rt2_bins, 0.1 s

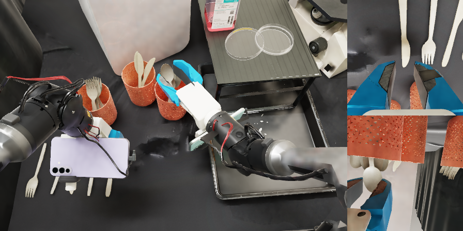R 418 -6 158, 83 51 -24, -53 85 -1, 29. L 279 157 53, 18 -2 -98, 15 99 1, 29. Camera 3 -7 715, 46 -1 -89, -7 -100 -3

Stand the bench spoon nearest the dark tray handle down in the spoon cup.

0 127 128 127 128 128 128 178 128 129 123 128 128 129 201
